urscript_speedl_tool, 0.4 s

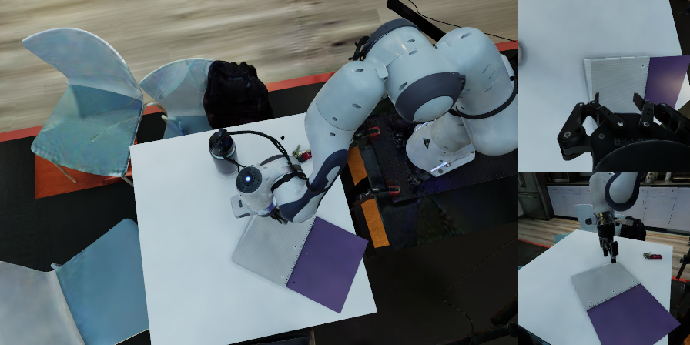R 42 1160 176, 19 98 -10, 85 -22 -48, 78. Camera 1244, 0 96 27, 100 0 0

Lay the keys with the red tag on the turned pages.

speedl(in_tool([0.112, 0.003, -0.007, 0.09, -0.02, 0.20]), a=5)
rq_move(44)
